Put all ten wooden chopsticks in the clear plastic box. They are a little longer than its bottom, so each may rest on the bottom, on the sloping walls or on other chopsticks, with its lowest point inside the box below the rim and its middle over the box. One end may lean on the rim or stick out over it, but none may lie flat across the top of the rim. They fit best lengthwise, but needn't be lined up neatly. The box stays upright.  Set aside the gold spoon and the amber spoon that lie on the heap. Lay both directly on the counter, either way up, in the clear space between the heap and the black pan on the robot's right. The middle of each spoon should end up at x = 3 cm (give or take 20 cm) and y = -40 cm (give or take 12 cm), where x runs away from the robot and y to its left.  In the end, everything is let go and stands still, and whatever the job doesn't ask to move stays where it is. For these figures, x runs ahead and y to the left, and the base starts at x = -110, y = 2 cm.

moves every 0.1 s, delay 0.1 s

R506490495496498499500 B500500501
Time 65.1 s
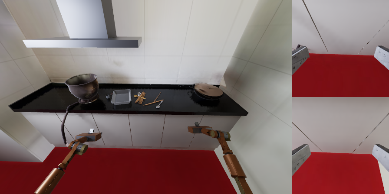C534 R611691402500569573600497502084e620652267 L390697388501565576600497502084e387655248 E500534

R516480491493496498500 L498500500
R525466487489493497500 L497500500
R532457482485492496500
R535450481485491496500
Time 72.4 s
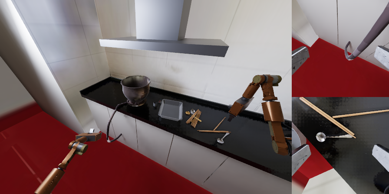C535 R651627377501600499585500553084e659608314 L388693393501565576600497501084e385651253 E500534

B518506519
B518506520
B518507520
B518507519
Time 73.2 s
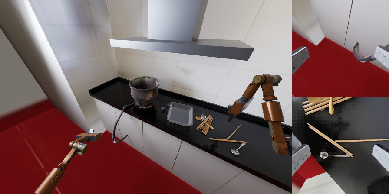C534 R650629375501600499585500553084e658611312 L388696391501565576600497502084e384654251 E500534

B518506520
B518506520
B518506520
B518506520
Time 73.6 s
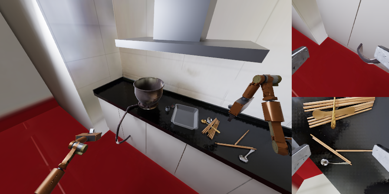C534 R648627379501600499584500554084e657609317 L385694390500565576600497503084e384652250 E500534

B519506519
B519506519
B519506519
B518506519
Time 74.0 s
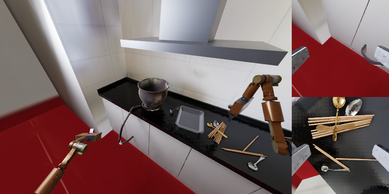C534 R646630371501600499586500552084e654612308 L384697389502565576600497500084e379655249 E500534

B518506519
B518506519
B513505514
B509503509
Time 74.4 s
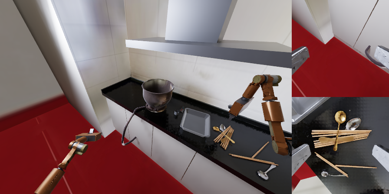C534 R650624374501600499585500552084e658606309 L387691390501565576600497501084e384649250 E500534

hold
hold
hold
hold
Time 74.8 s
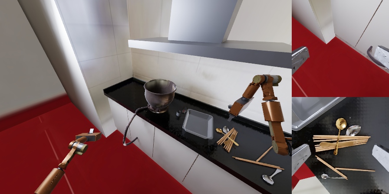C533 R650625374501600499585500552084e657606311 L388691392502565576600497501084e383649252 E494535

hold
E266520
E266520
E312507
E382500
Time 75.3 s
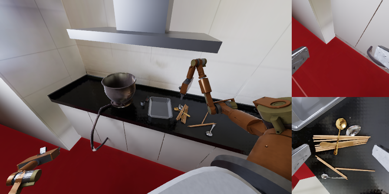C537 R585627420501600500558500581084e617609365 L337694333472565570592497540084e388652203 E471538

E453500
E492500
hold
hold
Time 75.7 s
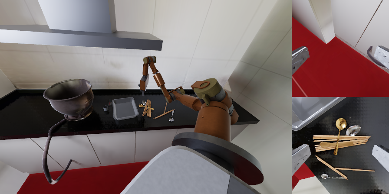C537 R503631435501600500522500598084e554614396 L308698258446565554569497572084e406656158 E453538

R500514499500501500489
R500527499500502500489
R501542498500502500475
R501554497500503500477
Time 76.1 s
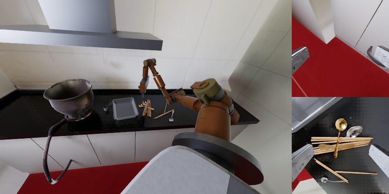C537 R503641435500600501524500597059e556618393 L308698258446565554569497573084e406656158 E453538

R501557497500504500472
R501555496500503500477
R501542497500502500484
R502529498500502500489
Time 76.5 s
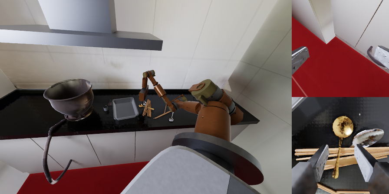C537 R503664433500600500528500596026e561627385 L308698258446565554569497573084e406656158 E453538

R501514498
R500503499
hold
hold
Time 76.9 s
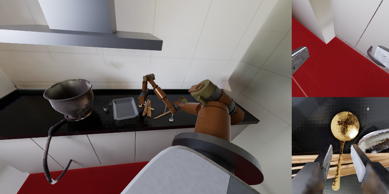C537 R503667433500600501529499596023e562629383 L308698258446565554569497573084e406656158 E453538

R502505500
R504509501
R503510500
R501509500
R500505500
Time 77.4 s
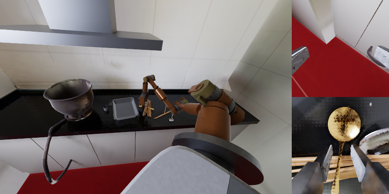C537 R504671434500600501530499596023e563630382 L308698258446565554569497573084e406656158 E453538

hold
hold
hold
R500502500
R500503500
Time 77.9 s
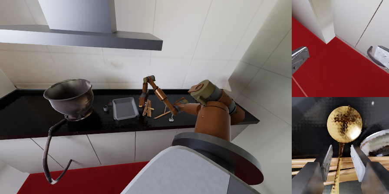C537 R504671434500600501530499596023e563630382 L308698258446565554569497573084e406656158 E453538

R500504500
R500504500
R500504500
R500505500
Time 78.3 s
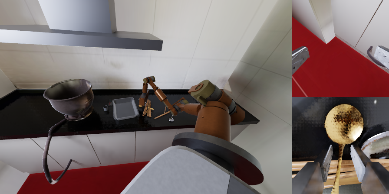C537 R504673434500600501530499596023e563631381 L308698258446565554569497573084e406656158 E453538

R500505500
R500505500
R500505500
R500500500
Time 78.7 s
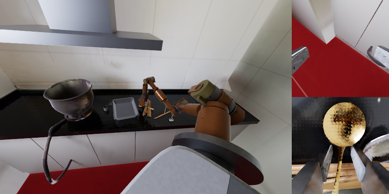C537 R504674434499600501530500596023e563631381 L308698258446565554569497572084e406656158 E453538

R500500500
R500501500
R500499499
R501499499
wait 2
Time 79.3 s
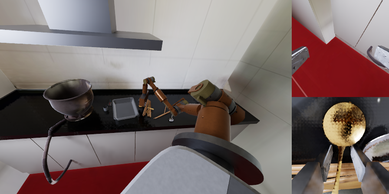C537 R504674434499600501529499596023e563631381 L308698258446565554569497573084e406656158 E453538

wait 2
R500499500
R500499500499500499477
R500500500499500499477
R499500500500500500490
R500500500500500500490
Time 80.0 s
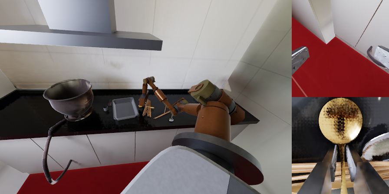C537 R504674434500600500530500596011e563630382 L308698258446565554569497573084e406656158 E453538

R501500500500500500490
R500490500
R500479500
R499471500
R499468501
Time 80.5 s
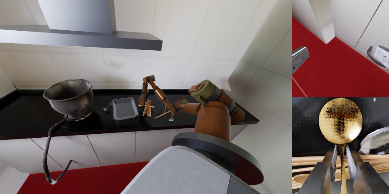C537 R504667433501600500529500596011e562629383 L308698258446565554569497573084e406656158 E453538

R500481501
R500495500
hold
hold
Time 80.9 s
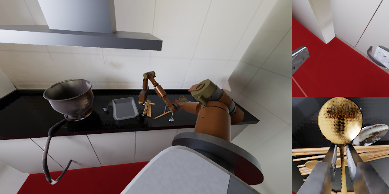C537 R504661434500600501529499596011e563627385 L308698258446565554569497573084e406656158 E453538

hold
R512500503500504500490
R525500506500508500490
R541500508500512500490
R553500510500516500490
R558500512499518499490
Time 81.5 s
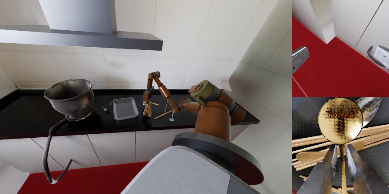C537 R520662437500600500546500589011e572627383 L308698258446565554569497572084e406656158 E453538

R559500512499518499490
R559500511500517500490
R560500511500517500490
R560500512500518500490
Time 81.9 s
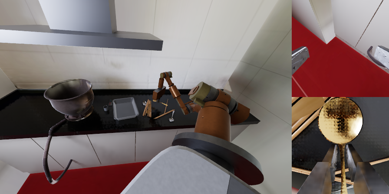C537 R546661441500600499568500573011e588626380 L308698258446565554569497572084e406656158 E453538

R560500512500518499490
R559500511500519499490
R560500511500520500490
R560500512500520500490
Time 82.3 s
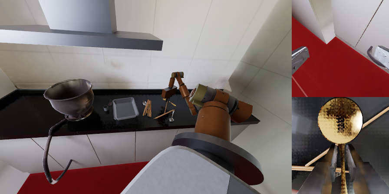C537 R571661446500600500586500551011e601623377 L308698258446565554569497572084e406656158 E453538

R559500512500520500490
R559501511500517500490
R559503511500515499490
R559504511500515499490
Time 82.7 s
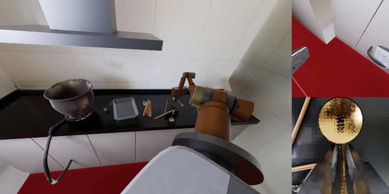C537 R596661452500600500597500526011e611618375 L308698258446565554569497572084e406656158 E453538

R559504511500514500490
R559504511499515500490
R559504511499516500490
R556504511500518500490
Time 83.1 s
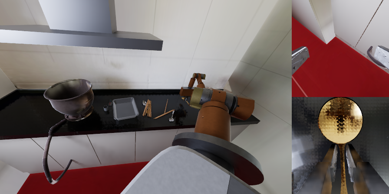C537 R622663456500600499600500503011e618611376 L308698258446565554569497572084e406656158 E453538

R553503511500520500490
R544514509500513500490
R536525506500506500490
R519523504
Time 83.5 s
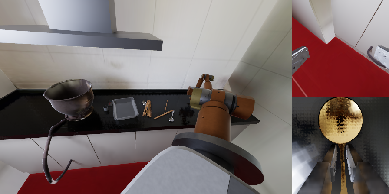C537 R641669461500600500598500483011e622603379 L308698258446565554569497572084e406656158 E453538

R506519501
R501511500500500500516
R500503500500500500516
R500500500500500500506
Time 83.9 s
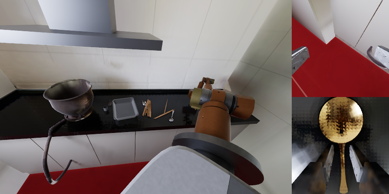C537 R643674461500600500598500482026e621602379 L308698258446565554569497572084e406656158 E453538

hold
hold
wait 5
R500487500
R500473500
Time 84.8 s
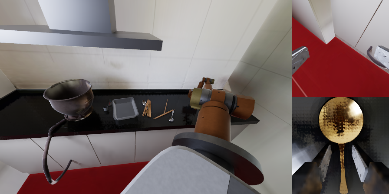C537 R643673460500600499598500482026e622602379 L308698258446565554569497572084e406656158 E453538

R484467495
R468463490
R453479486
R444496483
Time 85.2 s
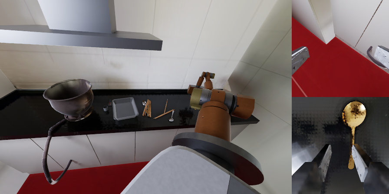C537 R631658457501600500598499481026e620607377 L308698258446565554569497572084e406656158 E453538

R440501482
R440502481
R440500482
R440501482
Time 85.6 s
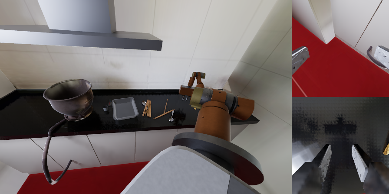C537 R605659450500600500598500481026e612619373 L308698258446565554569497572084e406656158 E453538

R440501482
R440501482
R440501482
R440501483
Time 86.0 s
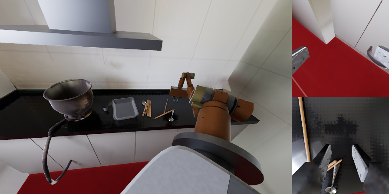C537 R579659442500600500598500482026e599628372 L308698258446565554569497572084e406656158 E453538

R439500483
R439500482
R440500482
R439500482
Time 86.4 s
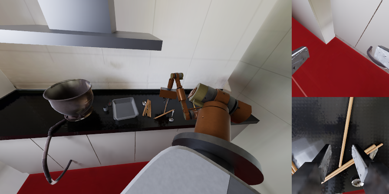C537 R553659435500600500598500482026e583634372 L308698258446565554569497572084e406656158 E453538

R439501482
R439502482
R442507484
R446514485
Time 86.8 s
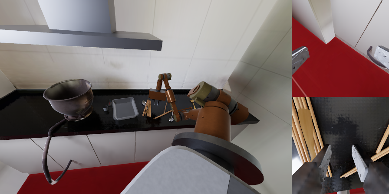C537 R528661427500600500598500482026e567638371 L308698258446565554569497573084e406656158 E453538

R461514488
R474513491
R487507496
R497501499
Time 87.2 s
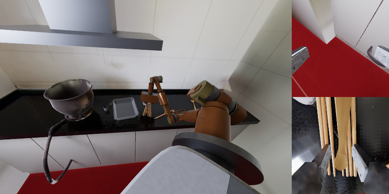C537 R515666424500600500598500483026e558640368 L308698258446565554569497572084e406656158 E453538

hold
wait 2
R502509500
R505517500
R504516499
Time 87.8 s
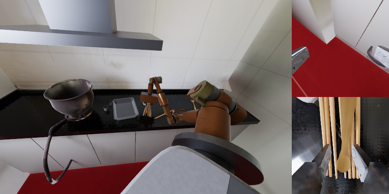C537 R516669424500600500598500482026e558641367 L308698258446565554569497572084e406656158 E453538

R501513499
R500507500
hold
hold
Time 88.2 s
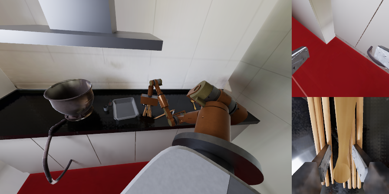C537 R516672424500600500598500482026e559642365 L308698258446565554569497572084e406656158 E453538

hold
R501500500
R502499500
R501499500500500499474
R500500500500500499474
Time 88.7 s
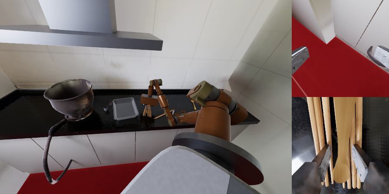C537 R517672424500600500598500482014e559642365 L308698258446565554569497572084e406656158 E453538

R500500500500500500487
R501500500500500500487
R500500500500500500486
R500491500
